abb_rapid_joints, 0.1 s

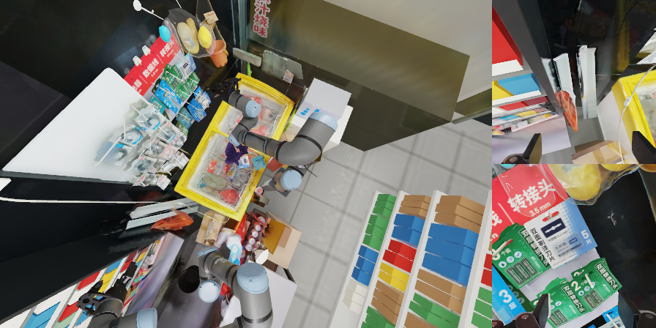R joints -87 -102 -116 25 88 29, 689 -496 562, 97 1 -22, -10 -88 -46, 70. L joints -44 -54 -111 -87 69 42, 375 442 594, 46 -3 -89, -1 -100 3, 87. Camera 172 -158 1378, 11 -13 -99, -79 -62 0
T_ROB_R: MoveAbsJ [-87.3,-102.4,-115.9,25.4,88.3,28.7], vmax, fine, tool0;
T_ROB_R: g_MoveTo 69.8;
T_ROB_L: MoveAbsJ [-44.1,-53.9,-110.8,-86.7,69.4,42.2], vmax, fine, tool0;
T_ROB_L: g_MoveTo 87.1;

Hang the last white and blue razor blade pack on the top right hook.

T_ROB_R: MoveAbsJ [-87.4,-101.0,-118.2,25.9,88.6,31.7], vmax, fine, tool0;
T_ROB_R: g_MoveTo 69.7;
